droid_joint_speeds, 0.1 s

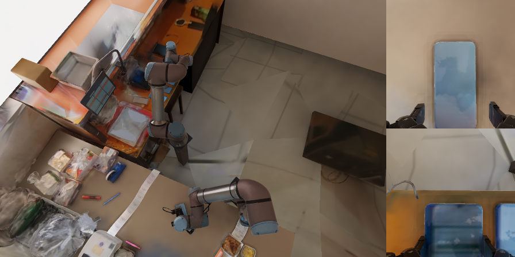R joints -54 -52 91 -128 -91 -71, -458 -804 33, -1 2 -100, 95 31 0, 76. L joints 50 -84 129 -135 -91 -99, 404 137 85, -1 -1 -100, -87 49 1, 88. Camera 296 129 1608, -26 -24 -93, -68 73 0

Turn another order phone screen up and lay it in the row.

[0.00, 0.04, 0.01, -0.05, 0.00, 0.00, 0.40, 0.00, 0.15, 0.05, -0.19, 0.00, 0.00, 0.00]
